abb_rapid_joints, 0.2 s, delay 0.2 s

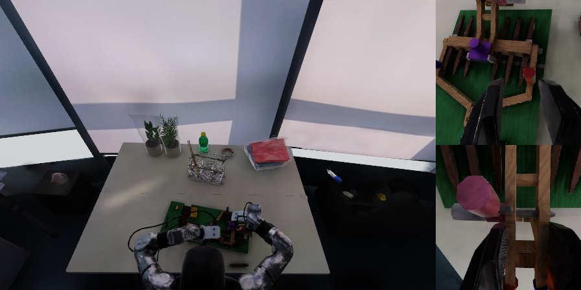R joints -76 -61 74 -1 8 54 78, 294 -195 80, -1 -3 -100, 99 -17 0, 32. L joints -60 45 -52 -31 -47 57 -20, 239 -43 109, 17 -72 -67, -98 -3 -21, 30. Camera -104 -17 1073, 69 -1 -73, 2 -100 3
T_ROB_R: MoveAbsJ [-76.0,-61.3,74.2,-1.5,7.6,54.1,77.7], vmax, fine, tool0;
T_ROB_R: g_MoveTo 31.9;
T_ROB_L: MoveAbsJ [-60.0,45.2,-52.1,-31.1,-47.0,56.6,-20.4], vmax, fine, tool0;
T_ROB_L: g_MoveTo 30.5;

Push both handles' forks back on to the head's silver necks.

T_ROB_R: MoveAbsJ [-79.1,-59.2,77.5,-1.3,12.2,55.4,74.6], vmax, fine, tool0;
T_ROB_R: g_MoveTo 0.0;
T_ROB_L: g_MoveTo 31.3;
